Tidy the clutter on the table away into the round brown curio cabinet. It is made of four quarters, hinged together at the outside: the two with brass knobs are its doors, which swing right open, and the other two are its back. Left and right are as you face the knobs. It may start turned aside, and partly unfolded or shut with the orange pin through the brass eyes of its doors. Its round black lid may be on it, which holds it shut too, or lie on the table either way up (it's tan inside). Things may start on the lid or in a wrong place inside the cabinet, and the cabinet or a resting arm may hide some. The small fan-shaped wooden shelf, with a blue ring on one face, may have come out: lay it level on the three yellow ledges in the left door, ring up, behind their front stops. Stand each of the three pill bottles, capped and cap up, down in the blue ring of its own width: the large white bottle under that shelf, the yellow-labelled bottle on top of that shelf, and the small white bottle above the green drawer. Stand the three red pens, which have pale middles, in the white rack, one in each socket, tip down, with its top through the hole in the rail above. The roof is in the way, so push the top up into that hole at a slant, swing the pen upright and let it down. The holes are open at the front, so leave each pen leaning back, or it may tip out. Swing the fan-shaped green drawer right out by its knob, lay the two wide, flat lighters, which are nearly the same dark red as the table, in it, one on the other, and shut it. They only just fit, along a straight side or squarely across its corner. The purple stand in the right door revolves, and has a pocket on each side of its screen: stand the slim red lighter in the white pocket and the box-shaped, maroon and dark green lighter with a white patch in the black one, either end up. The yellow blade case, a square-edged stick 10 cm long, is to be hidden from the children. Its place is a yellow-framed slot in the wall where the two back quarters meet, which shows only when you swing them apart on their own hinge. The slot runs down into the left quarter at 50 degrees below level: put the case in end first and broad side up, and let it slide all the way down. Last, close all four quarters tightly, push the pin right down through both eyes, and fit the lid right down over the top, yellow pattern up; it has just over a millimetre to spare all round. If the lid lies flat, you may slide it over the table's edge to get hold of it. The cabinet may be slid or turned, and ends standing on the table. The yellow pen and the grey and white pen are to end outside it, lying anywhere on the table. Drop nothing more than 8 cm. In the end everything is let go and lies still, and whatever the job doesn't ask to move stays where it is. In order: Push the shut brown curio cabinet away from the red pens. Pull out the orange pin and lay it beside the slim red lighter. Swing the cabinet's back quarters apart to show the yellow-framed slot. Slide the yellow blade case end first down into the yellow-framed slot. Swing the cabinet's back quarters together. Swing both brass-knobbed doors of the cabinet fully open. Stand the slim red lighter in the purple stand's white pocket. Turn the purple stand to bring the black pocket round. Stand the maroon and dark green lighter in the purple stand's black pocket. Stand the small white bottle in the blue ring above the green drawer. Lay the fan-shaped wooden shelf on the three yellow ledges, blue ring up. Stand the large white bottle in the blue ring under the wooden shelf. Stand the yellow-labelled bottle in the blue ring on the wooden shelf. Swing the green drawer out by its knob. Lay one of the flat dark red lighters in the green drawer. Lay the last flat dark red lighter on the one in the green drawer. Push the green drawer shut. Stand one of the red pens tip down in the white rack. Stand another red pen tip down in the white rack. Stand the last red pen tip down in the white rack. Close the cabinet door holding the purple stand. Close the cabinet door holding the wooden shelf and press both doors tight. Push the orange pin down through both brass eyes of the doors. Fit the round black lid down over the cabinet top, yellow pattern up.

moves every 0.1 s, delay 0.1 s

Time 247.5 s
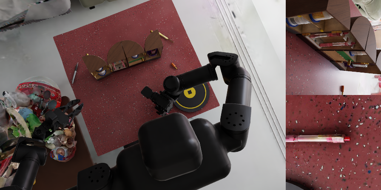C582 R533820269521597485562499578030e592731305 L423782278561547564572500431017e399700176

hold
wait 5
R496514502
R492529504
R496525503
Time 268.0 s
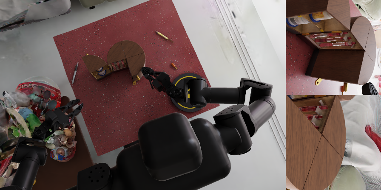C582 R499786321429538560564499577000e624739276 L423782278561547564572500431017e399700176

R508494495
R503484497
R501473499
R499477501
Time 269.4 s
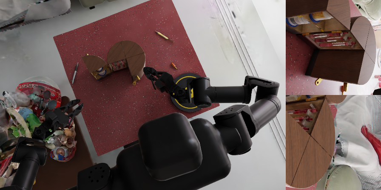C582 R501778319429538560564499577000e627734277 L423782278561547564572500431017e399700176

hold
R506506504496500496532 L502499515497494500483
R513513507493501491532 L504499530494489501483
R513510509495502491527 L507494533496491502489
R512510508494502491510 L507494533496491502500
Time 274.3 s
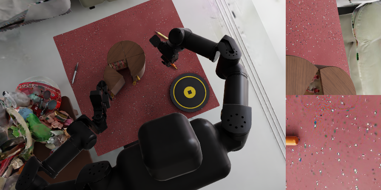C582 R542822341521598503572482567031e585724310 L450785304495551586600501505000e402722190

L538506501511508499500
Re501494503 L538506505507509499500
Re501493503 L523502506504505499500
R500499502 L521502510501504499500
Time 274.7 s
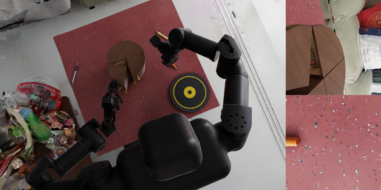C582 R542822340521598503572482567031e585724310 L464786305506538592600500494000e406731191

L524501515500506500500
L520499513501505500500e508513508
L509499507e505508502
L504500503500501500500
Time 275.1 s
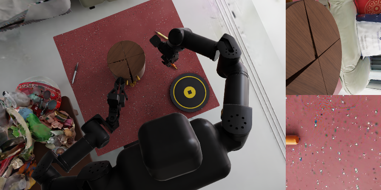C582 R542822341521598503572482567031e585723311 L472786309512537592599500488000e408735194

L504500503
L504500504
L502500503
L500500502
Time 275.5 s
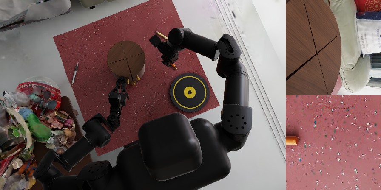C582 R542822341521598503572482567031e585723311 L473786310513537592599500487000e409736195

L498496495
L498492489
L499494491
Re502495502 L501493496
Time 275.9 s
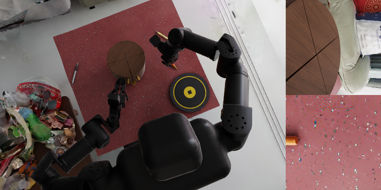C582 R542822341521598503572482567031e585723311 L473785308512537592599500487000e408735194

Re502494502 L500490499
L500489500
L500489501
L500491500
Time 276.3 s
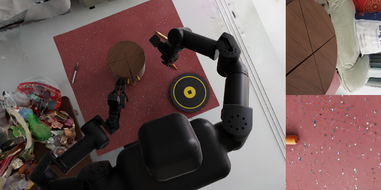C582 R542822341522598503572482567031e585721312 L473782307512537592599500487000e407733193

L499491500
L499491500
L500492501
L500495501
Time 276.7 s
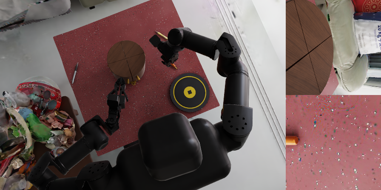C582 R542822341521598503572482567031e585721312 L473779307512537592599500487000e406732193

L500498501
hold
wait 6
L507508499498494500540
L515518499497487500540
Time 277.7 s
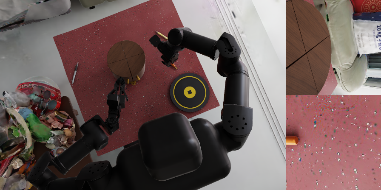C582 R542822341521598503572482567031e585721312 L473778308510537592599500489003e408733194

L523525497496486498540
L522527496495486499540
L513517497497492500540
L513515497497493499540
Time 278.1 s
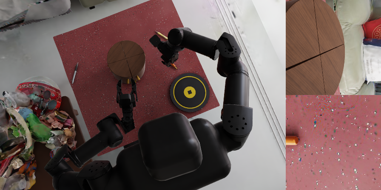C582 R542822341521598503572482567031e585721312 L479786307493541591600499508053e418746199

L510516498497490500534
L515516498497491499522
L508511498498495500511
L506509498499496500500
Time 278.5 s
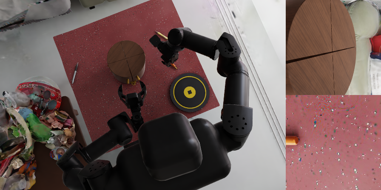C582 R542822341521598503572482567031e585721312 L483791307482544588598499520092e426753202

L505509498499496500500e517511496
L507510497498496499500e518512495
L505509498498496500500
L505508499499496500500
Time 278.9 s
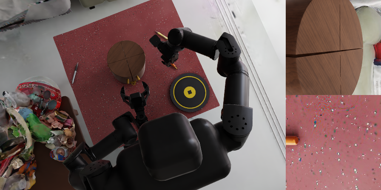C582 R542822341521598503572482567031e585721312 L486794307478546586597499526095e432757201

L505508499499496500500
L504508498499496500500
L503505498e514507493
L502503498e509505492
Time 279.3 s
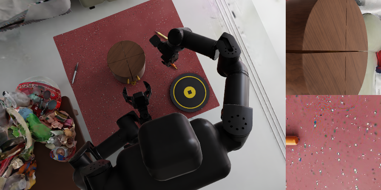C582 R542822341521598503572482567031e585721312 L487796307473546584595500531095e437759202

L500503498
hold
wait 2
L498505507500500500494
L496509514500500500494
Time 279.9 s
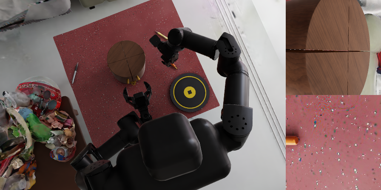C582 R542822341521598503572482567031e585721312 L487797307473547584595500531094e439760200

L494510518500499500495
L493510519
L496505511500500500491
L497501504500500500492e505502497
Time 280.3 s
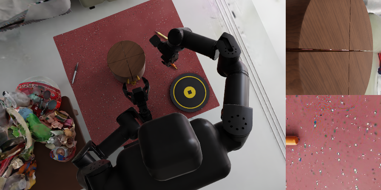C582 R542822341521598503572482567031e585721312 L486800313472547584595499532088e440761203

L500500500500500500489e505502494
L501500498499500500493
L501500499499500500492
L500499499500500500494
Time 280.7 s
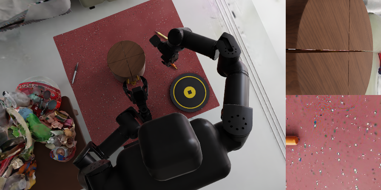C582 R542822341521598503572482567031e585721312 L485800313472547584595500531078e441761202

L500499499500500500492
L501499499500500500494
L501500499500500500491
L501500499500500500493
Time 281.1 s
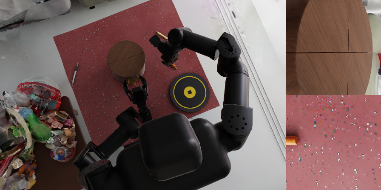C582 R542822341521598503572482567031e585721312 L485800313472547584595500532072e441761202

L501500499500500500494
L501500499500500500494e503502496
L501500499500500500514
L501500499500500500514
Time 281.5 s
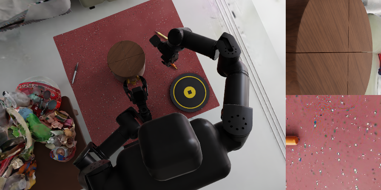C582 R542822341521598503572482567031e585721312 L485800313472547584595500532072e442762202

L501500499500500500512
L501500500500500500506
hold
hold
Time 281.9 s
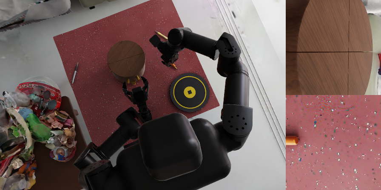C582 R542822341521598503572482567031e585721312 L485800313472547584595500532085e442762201

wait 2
L502493486500501500500
L503486473500502500500
L506485469
L495487472500508500500
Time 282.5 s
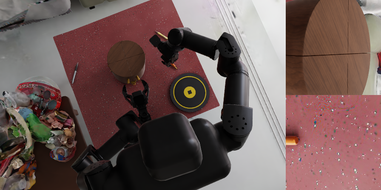C582 R542822341521598503572482567031e585721312 L486797306473547584595500531085e438760197

L484490473500513500500e460475469
L478492478500511500500e462473472
L480491478500511500500
L477490477500513500500
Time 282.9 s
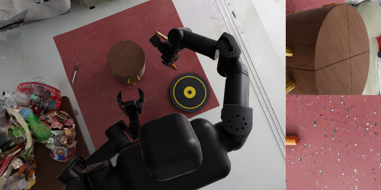C582 R542822341521598503572482567031e585721312 L481793297487547587599500515085e425751187

L478492479500511500500
L479491479500511500500
L478491476500513500500
L478492480500510501500
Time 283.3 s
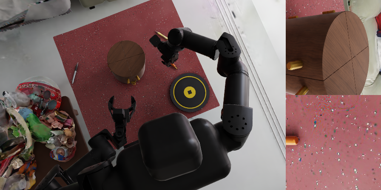C582 R542822341521598503572482567031e585721312 L472789288503547588600499497085e411733179

L478492480499510501500
L478491477500513500500
L478493479500511501500
L477495478499511501500
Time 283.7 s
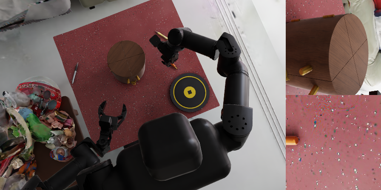C582 R542822341521598503572482567031e585721312 L464785279517546587598500481085e402712175

L477493476499513500500
L476496479499510501500
L477496478499510501500
L478494477500512500500
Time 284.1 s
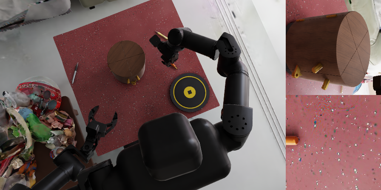C582 R542822341521598503572482567031e585721312 L456782271532546583594499465085e399695174

L477496479500510501500
L486499488499505501500
L489499490499505501500
L490496490500506500500
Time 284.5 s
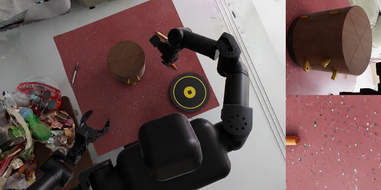C582 R542822341521598503572482567031e585721312 L450780264542547578588500453085e399686174

L487498490500505501500
L491498491499504500500
L493499492e499492505
L493499494500502500500
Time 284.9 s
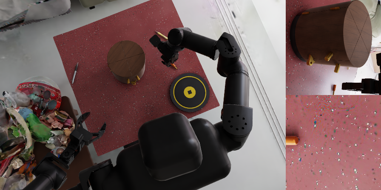C582 R542822341521598503572482567031e585721312 L446779261547547575585500447085e399682175

L494499494500503500500
L494499494500503501500
L494498495500503501500
L496499496
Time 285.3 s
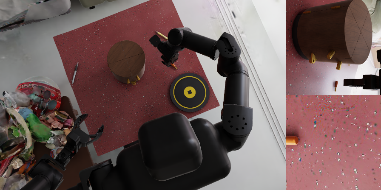C582 R542822341521598503572482567031e585721312 L444778259550547573583500444085e399680176

L497500498
hold
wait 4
R504514500
R507528500
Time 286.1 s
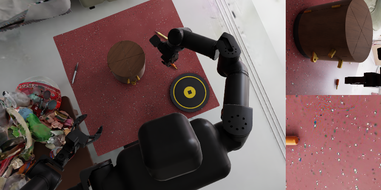C582 R542822341521598503572482567031e585722311 L443778258550547573582500443085e399680176

R509533498500501500500
R507529497
R505521498
R503514498
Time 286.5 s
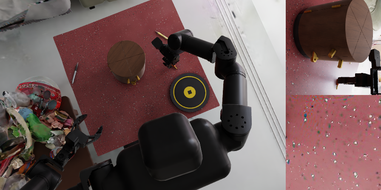C582 R545833341520598503573483566031e583725310 L443778258550547573582500443085e399680176

R502507499499500499469
R501504499499500499469
R500502499500500500478
R501501500500500500488
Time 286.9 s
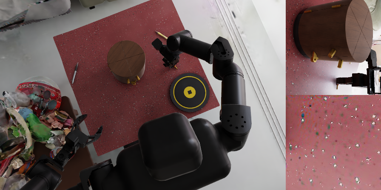C582 R545836341521598502573483566013e581726309 L443778258550547573582500443085e399680176

R501501499500500500488
R501501499500500500488
R499477498501499501490
R497454497502499502490
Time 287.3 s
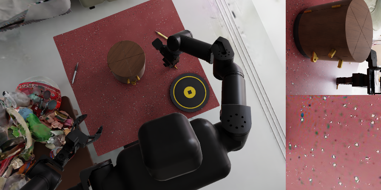C582 R545834341521598503573483566013e583726309 L443778258550547573582500443085e399680176

R485461495507498509490
R475479489511496514490
R474491479511495515490
R474493479511496516490e535511480
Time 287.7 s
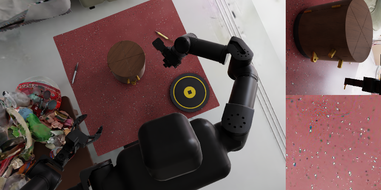C582 R539822339508599515573484566013e598723308 L443778258550547573582500443085e399680176

R474494480511496516490e531512479
R474494479510496516490
R474493479511496515490
R476494480511496515490
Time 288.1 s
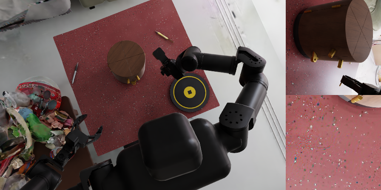C582 R529819333485594531573489568013e610726300 L443778258550547573582500443085e399680176

R475495478510496515490
R477496478510496515490
R476496478510496515490
R478497478510496514490
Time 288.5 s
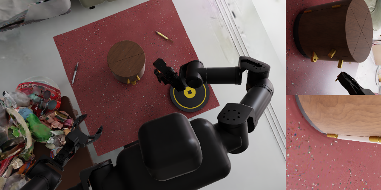C582 R518815327462581546571493570013e617729294 L443778258550547573582500443085e399680176

R477497478511496515490
R478497477510496515490
R478498477510496514490
R478498480510497514490e496524478
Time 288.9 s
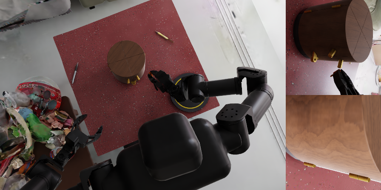C582 R508811320444561555568497573013e619735287 L443778258550547573582500443085e399680176

R477499479510497514490e493526477
R479498481510497514490
R488500488506498508490
R490503489505499507490
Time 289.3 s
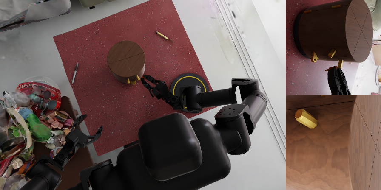C582 R499809314431540560565499576013e616743280 L443778258550547573582500443085e399680176

R486497490507498509490
R486501487506498508490
R494502493504499504490
R494502494503499504490
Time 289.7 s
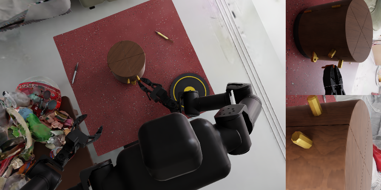C582 R494807310426526561563499577013e611749276 L443778258550547573582500443085e399680176

R493500494503499505490
R493501492503499504490
R494501494503499503490
R494500495503499503490
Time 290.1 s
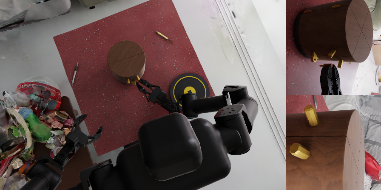C582 R492807308423519561562500578013e608751274 L443778258550547573582500443085e399680176

R494500494503499504490
R494500494503499504490
R497502495
R499502498
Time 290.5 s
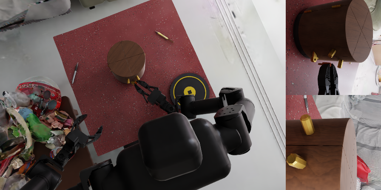C582 R489806307422512561562500579013e605754272 L443778258550547573582500443085e399680176

hold
hold
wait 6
R494502504
R489505507
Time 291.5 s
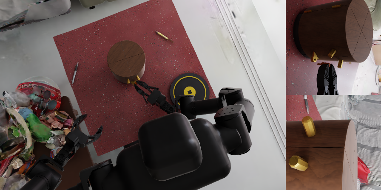C582 R489807306422512561561499579013e605754272 L443778258550547573582500443085e399680176

R491503507
R497501505
R500500503
R500502502
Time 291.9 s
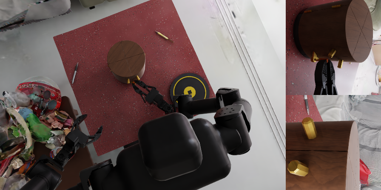C582 R486808308421512561561499579013e602756272 L443778258550547573582500443085e399680176

R500504502
R500507502
R500508501
R501509500
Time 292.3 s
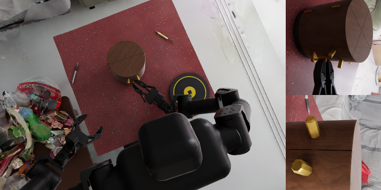C582 R486810308421511561561499579013e601756271 L443778258550547573582500443085e399680176

R501508500
R501508501
R500508501
R500506501
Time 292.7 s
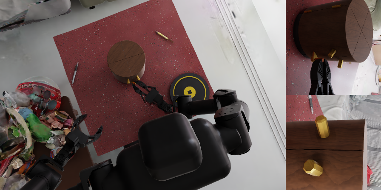C582 R486813308421512561561499579013e599757270 L443778258550547573582500443085e399680176

R501503500
hold
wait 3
R500501500499500500514
R500501500499500500509
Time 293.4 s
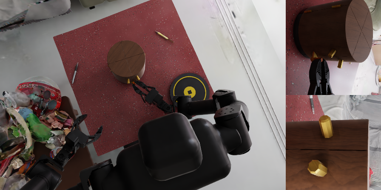C582 R486814308421512561561500579013e598758270 L443778258550547573582500443085e399680176

R501501500499500500507
hold
hold
hold
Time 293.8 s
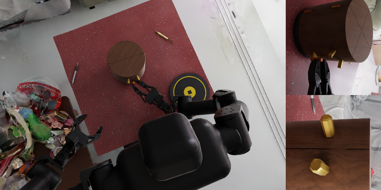C582 R486814308422512561561500579020e599757270 L443778258550547573582500443085e399680176

hold
R508500494
R516500487
R528504492496501495480
R533505500491503492480
R524501504494503495487
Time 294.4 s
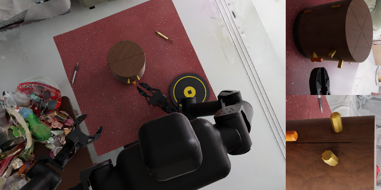C582 R495815306423518561563501578007e605755270 L443778258550547573582500443085e399680176

R520500505493502494500
R527506510489503491500
R523501511492503493500
R520499510492503493500
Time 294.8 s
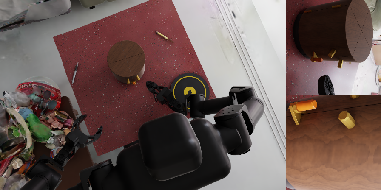C582 R506818309429534561566503575000e616747273 L443778258550547573582500443085e399680176

R527502514490504491500
R522500515493503493500e518483503
R520499513492502494500e516483502
R528503512489504492500
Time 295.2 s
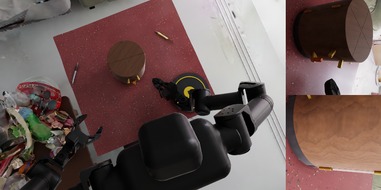C582 R515819313436550559570505571000e623740276 L443778258550547573582500443085e399680176

R524501513493503493500
R520499513493503493500
R527503514490504491500
R522500515493503493500
